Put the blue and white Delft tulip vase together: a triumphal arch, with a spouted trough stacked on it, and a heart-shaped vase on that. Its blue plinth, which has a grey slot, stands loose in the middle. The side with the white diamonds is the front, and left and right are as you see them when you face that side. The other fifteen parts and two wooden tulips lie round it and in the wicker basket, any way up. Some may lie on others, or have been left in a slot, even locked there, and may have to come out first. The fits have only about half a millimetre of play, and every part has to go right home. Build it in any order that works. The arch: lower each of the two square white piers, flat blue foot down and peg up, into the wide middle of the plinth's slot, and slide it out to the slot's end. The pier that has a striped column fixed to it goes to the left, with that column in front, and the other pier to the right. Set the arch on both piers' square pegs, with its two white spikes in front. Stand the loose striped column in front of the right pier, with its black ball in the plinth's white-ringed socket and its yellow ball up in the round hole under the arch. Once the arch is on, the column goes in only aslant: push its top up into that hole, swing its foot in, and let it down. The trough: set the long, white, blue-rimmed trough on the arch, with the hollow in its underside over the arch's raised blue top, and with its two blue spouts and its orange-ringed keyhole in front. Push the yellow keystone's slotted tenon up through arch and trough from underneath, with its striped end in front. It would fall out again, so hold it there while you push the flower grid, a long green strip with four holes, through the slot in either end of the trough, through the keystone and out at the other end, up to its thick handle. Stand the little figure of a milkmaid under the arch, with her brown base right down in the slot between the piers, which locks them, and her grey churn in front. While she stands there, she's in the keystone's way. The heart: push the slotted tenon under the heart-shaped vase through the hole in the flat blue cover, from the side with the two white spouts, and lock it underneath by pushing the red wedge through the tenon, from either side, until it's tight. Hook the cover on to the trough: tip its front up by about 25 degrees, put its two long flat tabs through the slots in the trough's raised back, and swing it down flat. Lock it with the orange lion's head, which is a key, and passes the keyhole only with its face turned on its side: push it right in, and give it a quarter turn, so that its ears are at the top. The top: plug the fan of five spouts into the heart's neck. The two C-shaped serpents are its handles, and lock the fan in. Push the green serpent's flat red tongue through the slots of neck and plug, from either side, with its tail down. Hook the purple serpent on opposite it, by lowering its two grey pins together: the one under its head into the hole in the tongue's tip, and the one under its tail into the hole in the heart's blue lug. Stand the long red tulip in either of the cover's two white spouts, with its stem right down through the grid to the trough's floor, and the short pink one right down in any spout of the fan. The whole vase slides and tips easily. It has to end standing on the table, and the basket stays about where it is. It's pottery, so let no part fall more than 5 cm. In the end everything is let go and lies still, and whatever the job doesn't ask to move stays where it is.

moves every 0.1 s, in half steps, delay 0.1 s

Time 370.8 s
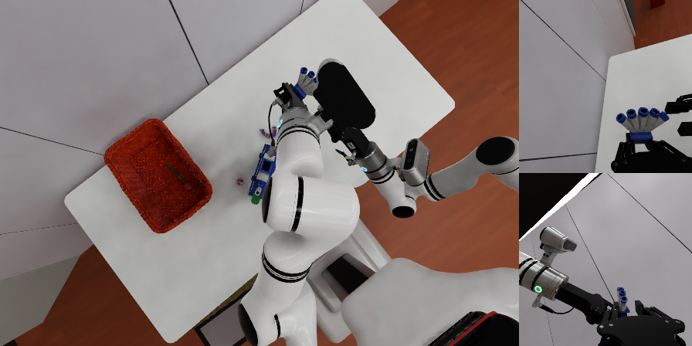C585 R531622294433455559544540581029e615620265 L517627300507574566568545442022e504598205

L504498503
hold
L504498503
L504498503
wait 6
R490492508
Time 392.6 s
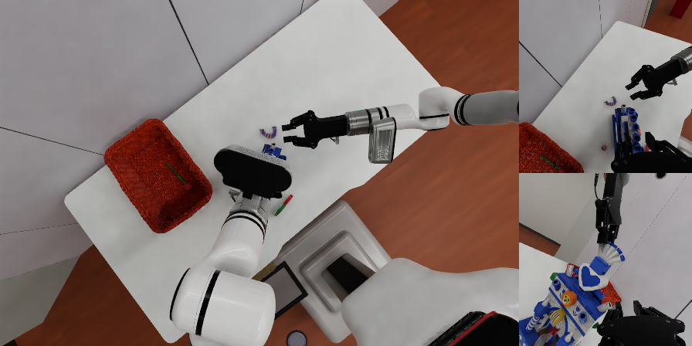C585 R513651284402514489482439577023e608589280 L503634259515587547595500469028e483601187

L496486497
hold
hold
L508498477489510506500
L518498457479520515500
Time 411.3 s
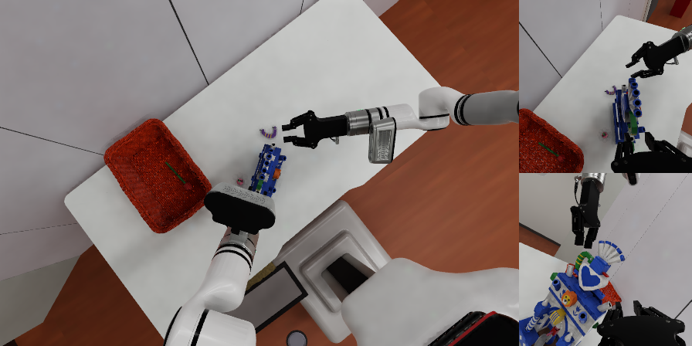C585 R513651284402515489482437576025e608589280 L499643249517585549595499468027e475606170

R497524506536498492500 L517490485502502466500
R497524508534498492500 L519498483500502465500
R496524509534498492500 L519510485498502465500
R499524508534498492500 L521520485499504463500
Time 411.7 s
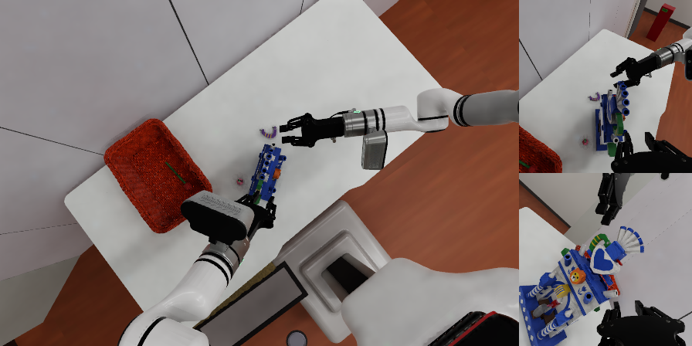C585 R512656285403523492477421556029e606588280 L503640246538578549591478466027e476609166

R499524508534498492500 L523544486499504463500
R496524509534496492500 L523562484499502463500
R494522509534496492500 L516542489498500477500
R495524505534494490500 L507516497497498491500
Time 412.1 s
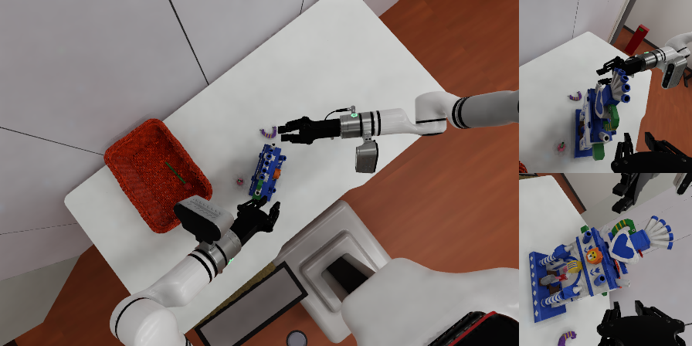C585 R512662287405530497470410533029e605586280 L507649243557567548582457463027e479616162

R495526503532494490500
R495524505532494490500
R495526503532492490500
R495524503532492490500
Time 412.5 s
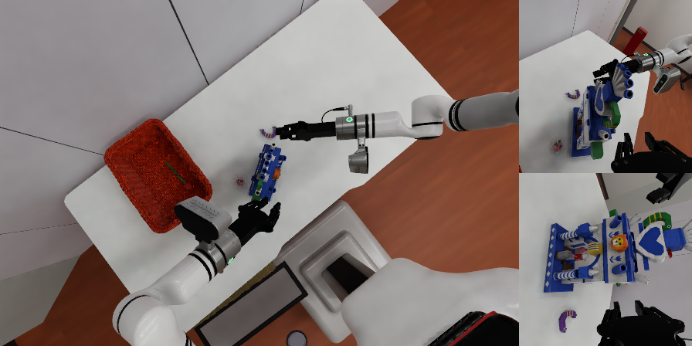C585 R511667289407538501462408507029e603585280 L507649243558566548582455464027e479617162

R497526504532492490500
R495526503530492489500
R495526503531490487500e471494491
R496526501531490487500e469494490
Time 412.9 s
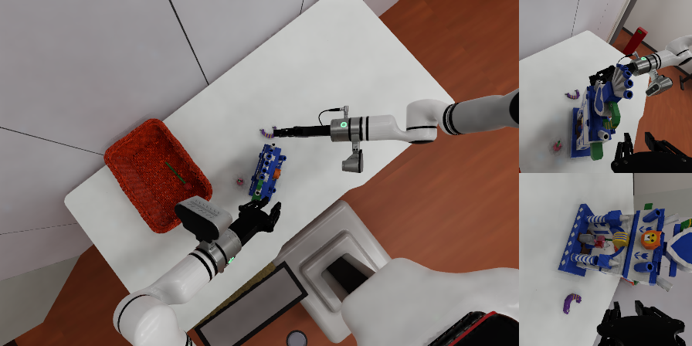C585 R511673290411545506455413481029e600585279 L508650243558566548581455463027e480617162

R493524503531488487500
R496526501531488487500
R495524505533488486500
R496526501529488485500
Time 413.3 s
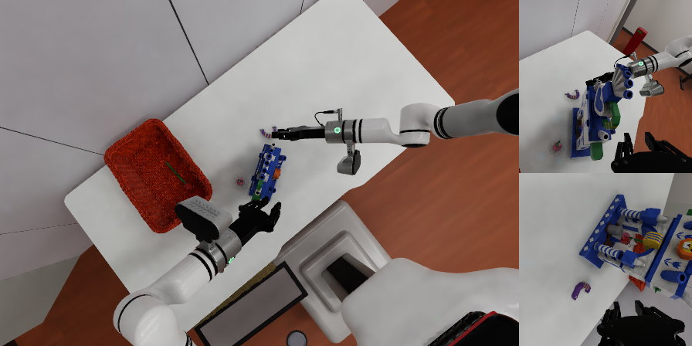C585 R510678291415551510450425456029e594584277 L508650243558566548581455463027e480617162

R495526503529486487500
R495526503529486485500
R495526503529486485500
R494524501529486485500
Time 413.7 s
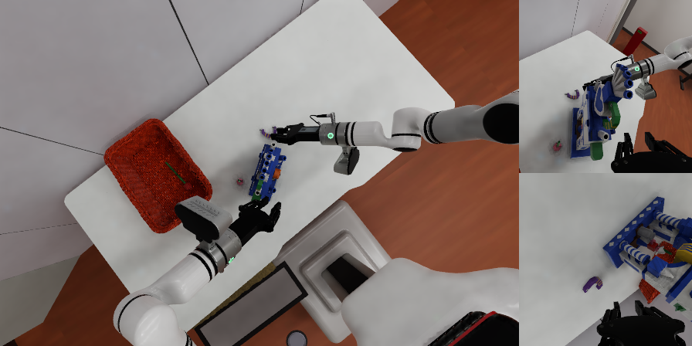C585 R510684293420558514448444436029e589584275 L508650243558566548581455463027e480617162

R495528503527486485500
R493524503527484485500
R495526503528482483500
R494526501526482482500
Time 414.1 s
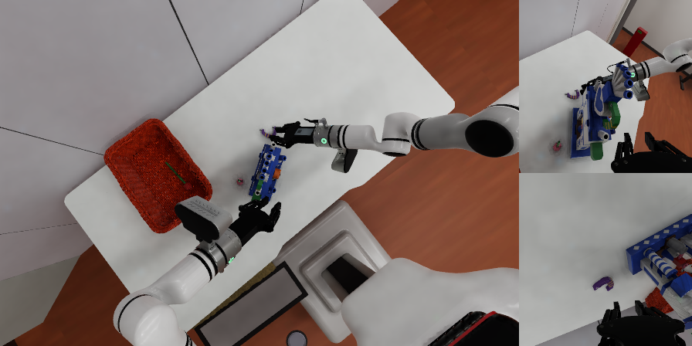C585 R509690294426564519452468418029e583585270 L508650243558566548581455463027e480617162

R496514499516490491500
R496512499514492492500
R498516502516490489500
R494516501516488491500
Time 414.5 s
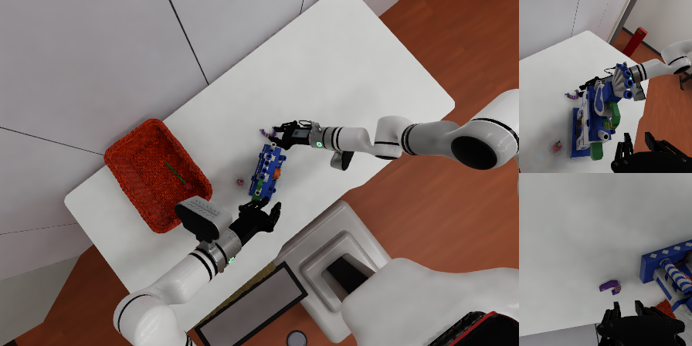C585 R509693295429567521456482412029e578586267 L508650243558566548581455463027e480617162

R496508499509494496500
R498508500509494494500e481502482
R498512500514492490500
R494514499514490490500
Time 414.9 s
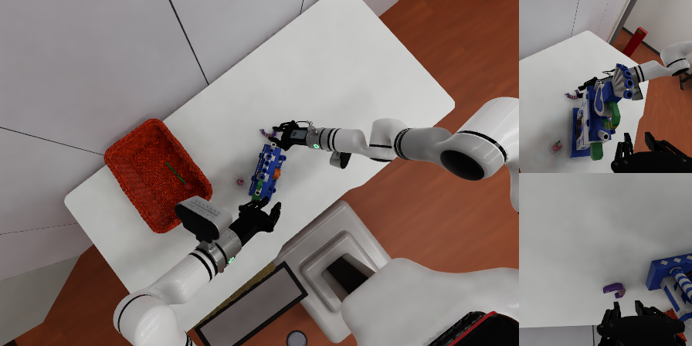C585 R509695295432569524461492408029e575587264 L508650243558566548581455463027e480617162

R496512499512490492500
R498506500507494497500
hold
hold
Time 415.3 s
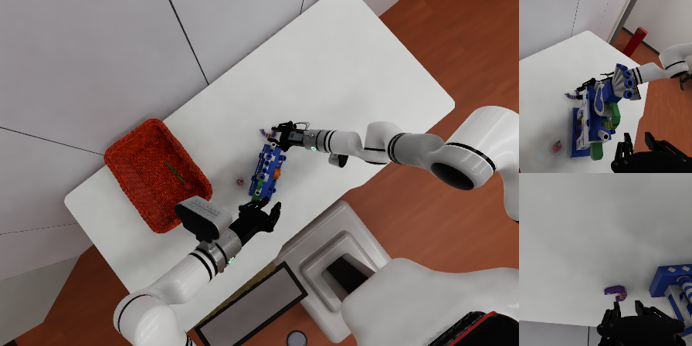C585 R508697295433570525465500406029e573588261 L508650243558566548581455463027e480617162

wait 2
R491510504
R484518507500502500500
R485522503
R488520500
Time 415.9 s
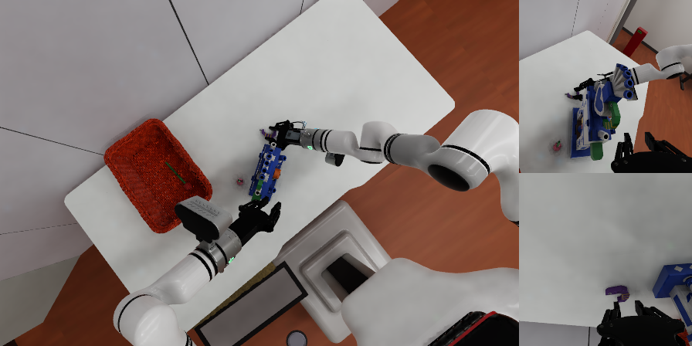C585 R506699296433570525465500406029e573591261 L508650243558566548581455463027e480617162

R494512501
R494510501
R491510503
R492512501
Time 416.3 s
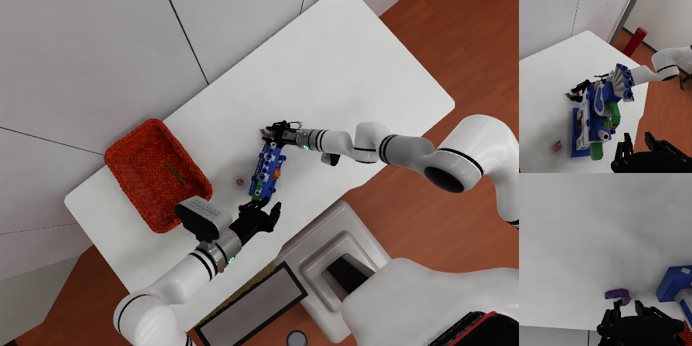C585 R503702297433570525464500407029e574595260 L508650243558566548581455463027e480617162

R494512501
R494510501
R498506500
hold
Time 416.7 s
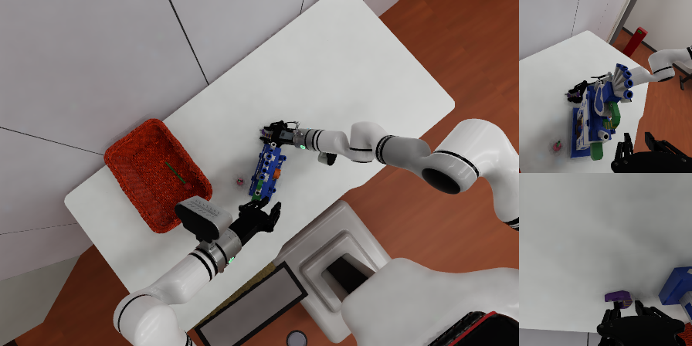C585 R502703298433570525465500406029e575597260 L508650243558566548581455463027e480617162

hold
hold
R500502500500502500493
R500502500500502500493
R500500498498500500486
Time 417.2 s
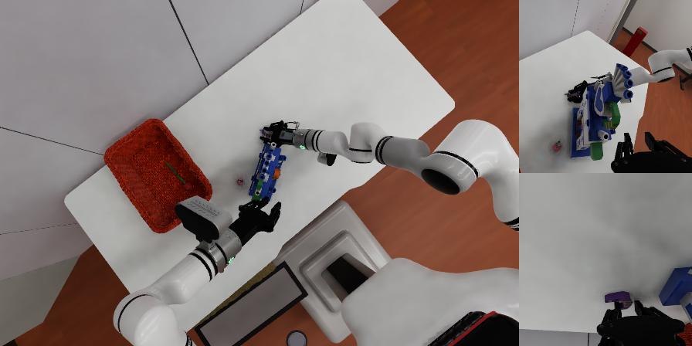C585 R502703297433570526464500407025e575597260 L508650243558566548581455463027e480617162

R500498500500498500486
R501498504502500500489
R501498504500502500492
R500498502500500500493
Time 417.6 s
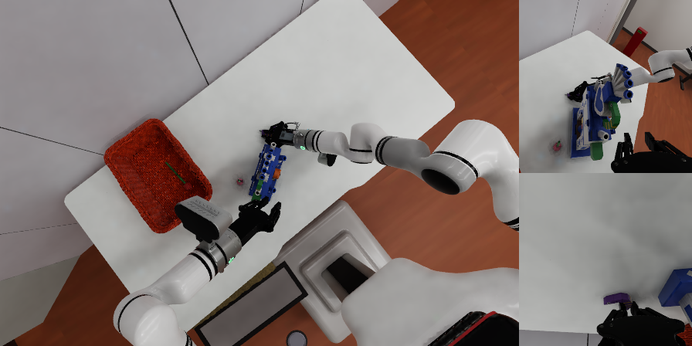C585 R502704297434570525464500407011e575597260 L508650243558566548581455463027e480617162

R498498502500500500495
R500498502500500500495
R500482502
R500464502
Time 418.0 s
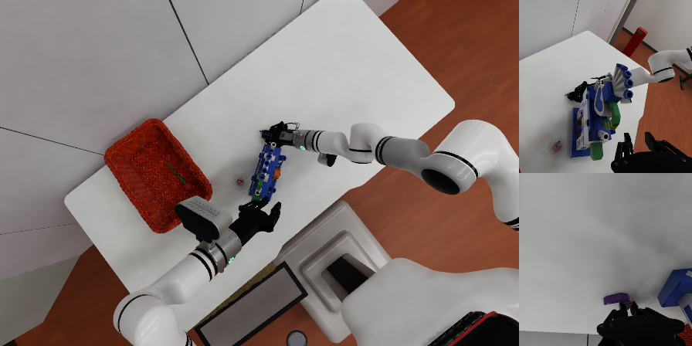C585 R503704297434571525464499407011e574596260 L508650243558566548581455463027e480617162

R495440507
R494428509
R492450509
R492478509
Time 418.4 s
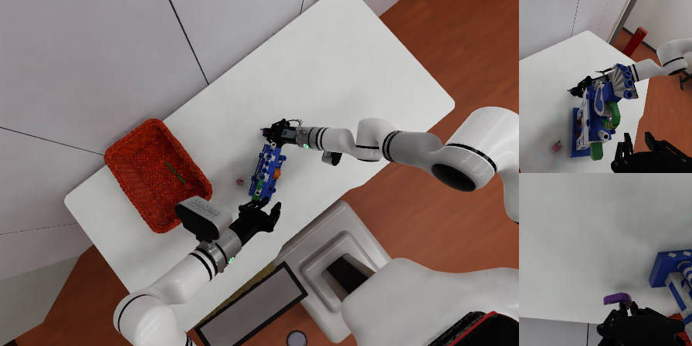C585 R503694297434571525464499407011e572587261 L508650243558566548581455463027e480617162

R500496502
hold
R499496504
R497496504
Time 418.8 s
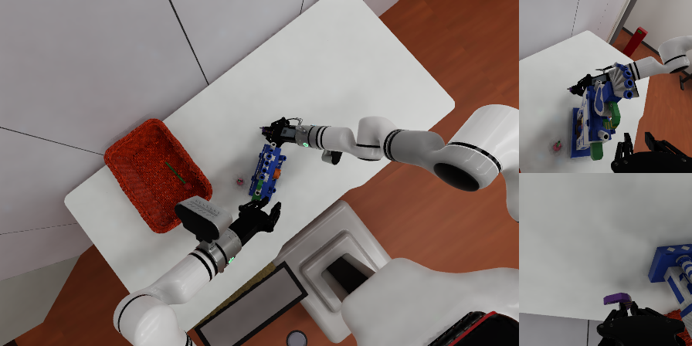C585 R503693297434571525464499407011e572585261 L508650243558566548581455463027e480617162

R497496504
R497496504
R497496504
R500496502
R500496502
R497496504
R497496504
R497496504
R497496504
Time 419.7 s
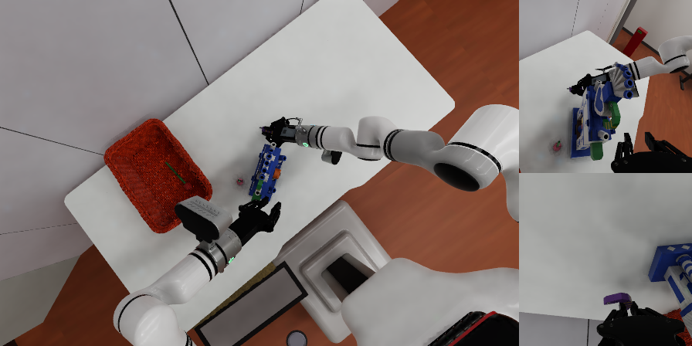C585 R502693297434571525464499407011e571584261 L508650243558566548581455463027e480617162

R499498504
R507472505511488498491
R515446507521476494491
R514428513526472492491
R512428510525472494491
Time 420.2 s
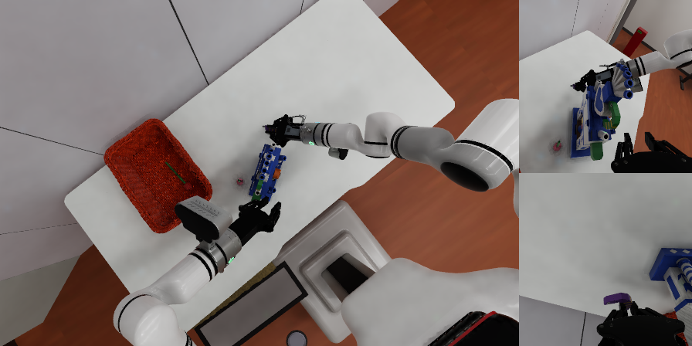C585 R506685297434571524478512403011e571577260 L508650243558566548581455463027e480617162

R514430511525472494491
R515432509523472494491
R513430508523472494491
R515432509526474492491e494448477
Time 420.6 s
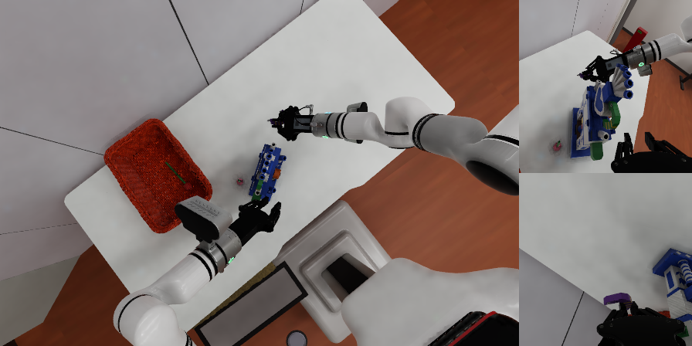C585 R510672298433571522500530405011e570566258 L508650243558566548581455463027e480617162

R513436508526474492491e492456474
R511442504523470494491
R515450507523470494491
R517456509525472494491
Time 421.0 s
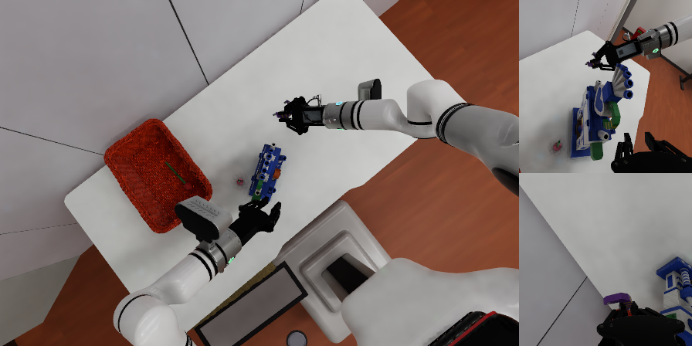C585 R513662300432571521520545413011e570558255 L508650243558566548581455463027e480617162

R515464505525474494491
R515470505523474494491
R515476505523472494491
R517478507523472494491
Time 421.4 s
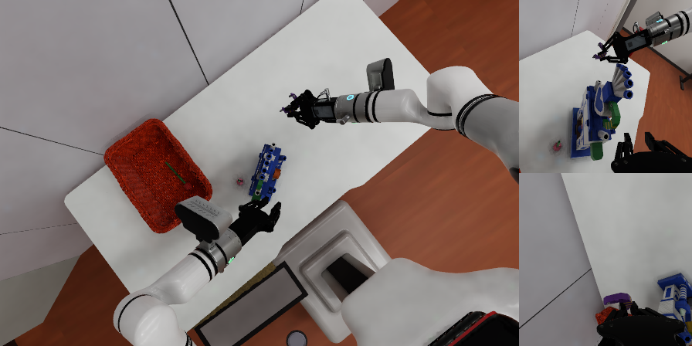C585 R517656301432570520542560431011e570554254 L508650243558566548581455463027e480617162

R517480505523474494491
R517480505523472494491e495500493
R514482502523472496491e493504493
R511486498523472494491
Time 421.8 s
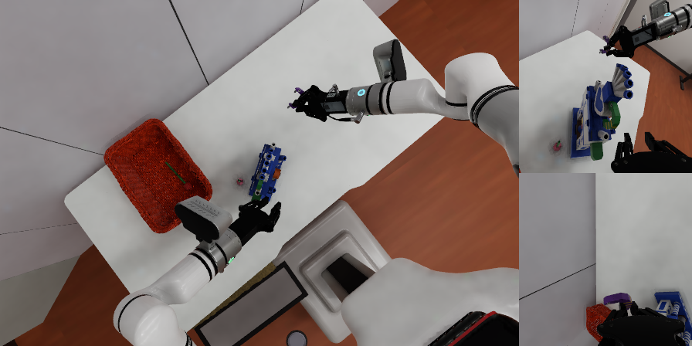C585 R521652302431570518557568454011e570554254 L508650243558566548581455463027e480617162

R507490493523474494491
R503490492525472494491
R498492487523472494491
R494494489523472494491
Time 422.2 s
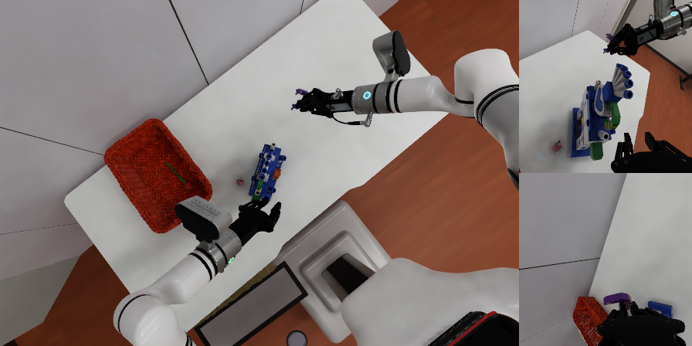C585 R523650301431570517566571476011e569554252 L508650243558566548581455463027e480617162

R489496484523472496491
R487498481523474496491
R485500479525474496491
R485498479525472494491
